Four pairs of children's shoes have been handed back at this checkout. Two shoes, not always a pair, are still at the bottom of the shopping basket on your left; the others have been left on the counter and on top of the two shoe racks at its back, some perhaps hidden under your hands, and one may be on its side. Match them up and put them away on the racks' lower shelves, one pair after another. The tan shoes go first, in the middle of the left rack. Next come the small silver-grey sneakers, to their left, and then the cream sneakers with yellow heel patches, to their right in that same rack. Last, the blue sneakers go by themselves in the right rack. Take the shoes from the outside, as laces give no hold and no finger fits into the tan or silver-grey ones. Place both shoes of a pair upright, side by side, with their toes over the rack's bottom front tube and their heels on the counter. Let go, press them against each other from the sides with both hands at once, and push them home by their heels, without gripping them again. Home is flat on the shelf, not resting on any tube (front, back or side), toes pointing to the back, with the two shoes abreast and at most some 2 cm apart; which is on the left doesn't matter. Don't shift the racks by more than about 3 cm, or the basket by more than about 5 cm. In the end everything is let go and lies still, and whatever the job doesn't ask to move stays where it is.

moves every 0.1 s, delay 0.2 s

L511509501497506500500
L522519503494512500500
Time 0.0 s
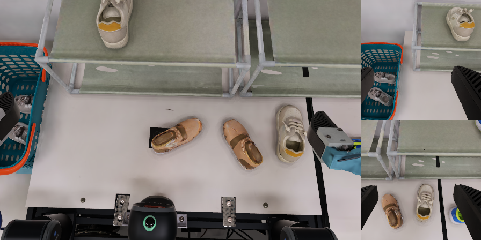C573 R568593283500567575600499501096 L425585287505558581600496497097

L530526503492516500500
L536529504491519500500
L537530504491519500500
L536529503491519500500
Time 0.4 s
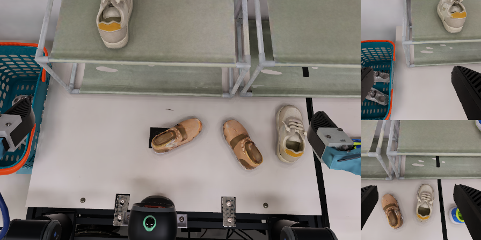C573 R568593283500567575600499501096 L430591287513562577599497486097

L536527503492518501500
L537526504492518501500
L537526504492517502500
L535527504492517502500
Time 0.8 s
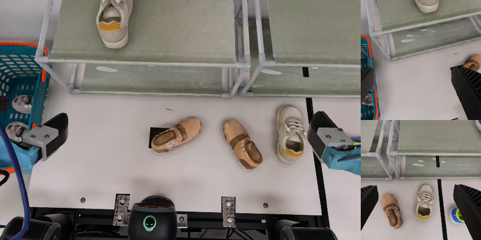C573 R568593283500567575600499501096 L441600287527570566594496466097

L535527503493517503500
L535527503493517503500
L537527502493516503500
L537527502493516503500
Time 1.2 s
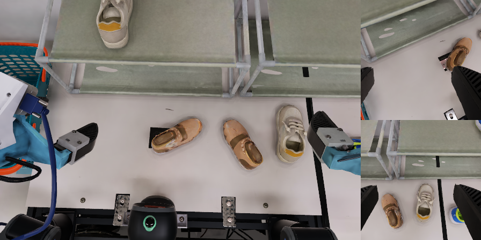C573 R568593283500567575600499501096 L451609287536577553586495449097

L537527502494515504500
L536527501495515504500
L536527501496515504500
L535528501496515505500
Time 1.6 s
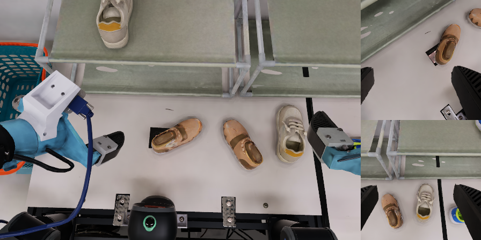C573 R568593283500567575600499501096 L462618287540583539576494435097

L535527501497514504500
L535527500497513504500
L533525500498512504500
L530523500499511503500
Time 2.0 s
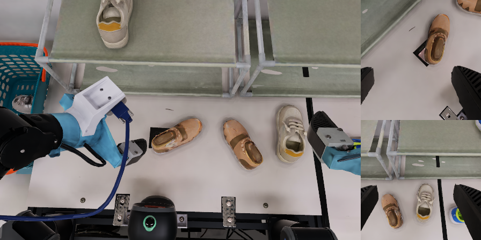C573 R568593283500567575600499501096 L473628287540587528565495424097

L525518501500509503500
L517511502501506501500
L514508501501504501500
L513507502501504501500
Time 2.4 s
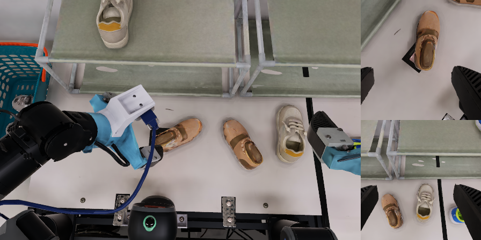C573 R568593283500567575600499501096 L481635287539590521556495417097

L513508501501504501500
L512507502501504501500
L512505502501504500500
L511504502501503500500
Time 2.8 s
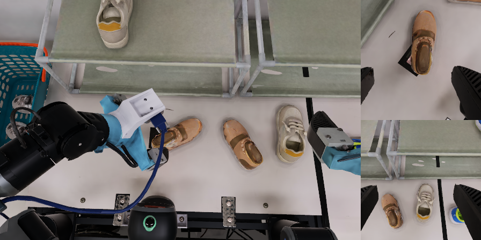C573 R568593283500567575600499501096 L484638287538590520553496415097

L511504502501503500500
L511503502501503500500
L509501502
L507499502
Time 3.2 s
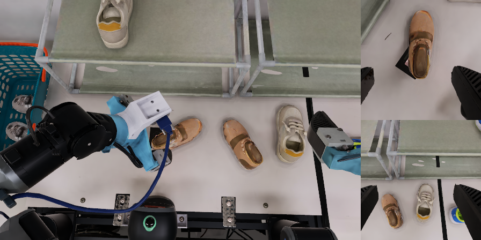C573 R568593283500567575600499501096 L486640286538591519551497414097

L506498502
L505498503
L505498503
L504499502
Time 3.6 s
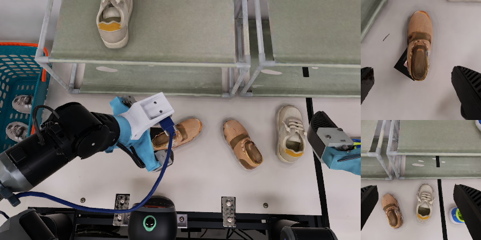C573 R568593283500567575600499501096 L487641286538591518550497413097

L502499501
hold
hold
hold
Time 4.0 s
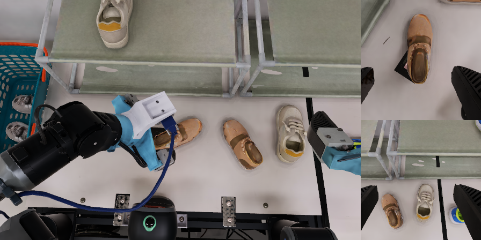C573 R568593283500567575600499501096 L488640287538590519549497413097

hold
L506514502500501500500
L512527504
L515538505500502500500
L515543503
L514541503
L513539503
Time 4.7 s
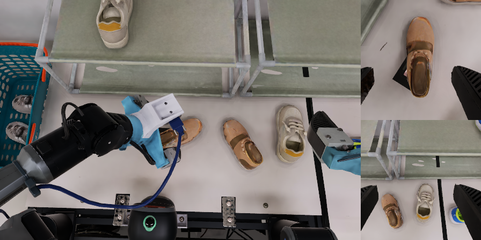C573 R568593283500567575600499501096 L492648289538590519547499412097

L511535503
L509533503
L505521501499500500460
L502511499499500500460
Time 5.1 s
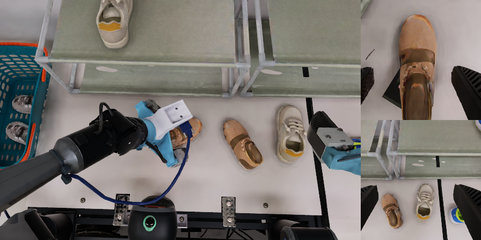C573 R568593283500567575600499501096 L496661291539590519547499411097

L499505497499500500460
L499503496499499500460
L497503497499499500460
L496503498499498500460
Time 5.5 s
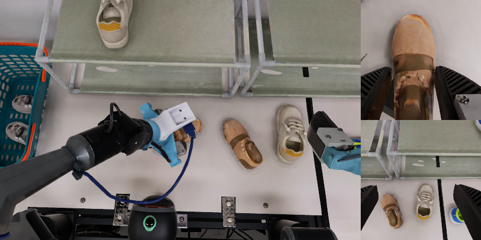C573 R568593283500567575600499501096 L498664291539590518546499411051

L496503499499499500460
L497503498499499500460
L498492498
L498480497
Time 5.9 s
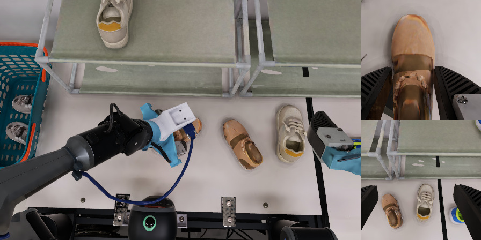C573 R568593283500567575600499501096 L498664291539590519546499411050

L498470497
L500460499
L503465504
L505474506503500497490
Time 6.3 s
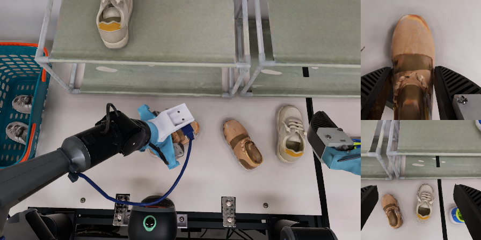C573 R568593283500567575600499501096 L496662289537592516546497411050

L504483505502500498490
L504486505
L504485505502500498490
L505486506503500498490
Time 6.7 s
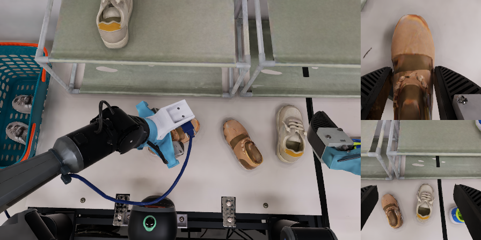C573 R568593283500567575600499501096 L496658289537592516546497411050

L504488505502500498490
L502492503
L501496501
hold
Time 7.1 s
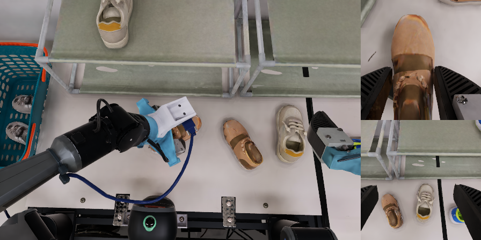C573 R568593283500567575600499501096 L497655291538591517546498411050

hold
hold
R494512499497497500500 L493497503501492499490
R489525497495493500500 L486494507501484499490
R485534496493491499500 L479495509501477499490
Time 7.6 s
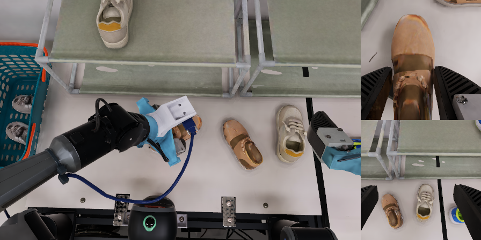C573 R568593283499567574600499501096 L497654291538591518547497412050

R484535496493489499500 L476498509502475499490
R483533497493489499500 L474500508502475498490
R484533498494489498500 L475501508503476498490
R483533498494489498500 L475501508504476497490
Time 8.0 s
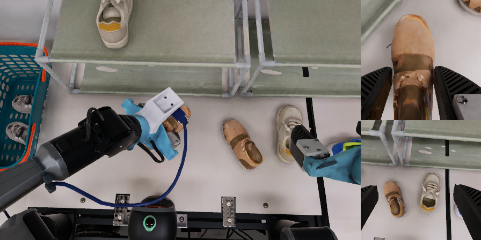C573 R564604281494574567599499510096 L491651294533590528567498426050

R483533498493489498500 L475502508504476497490
R484533498493489498500 L474503508504477497490
R485534499493489497500 L474503508504477497490
R484536500492489497500 L473504508505477497490
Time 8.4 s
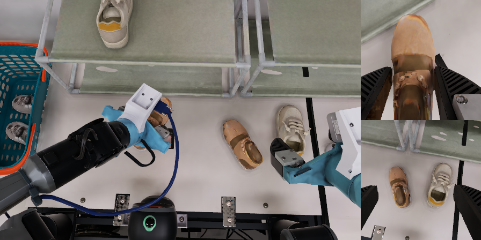C573 R558616279487580558598500522096 L482651296525588540585499448050

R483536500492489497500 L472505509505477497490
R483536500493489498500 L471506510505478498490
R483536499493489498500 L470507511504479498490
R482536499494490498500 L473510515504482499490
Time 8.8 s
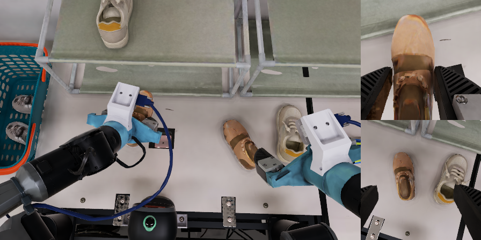C573 R554628277483586548594500533096 L474652300516585550596498473050

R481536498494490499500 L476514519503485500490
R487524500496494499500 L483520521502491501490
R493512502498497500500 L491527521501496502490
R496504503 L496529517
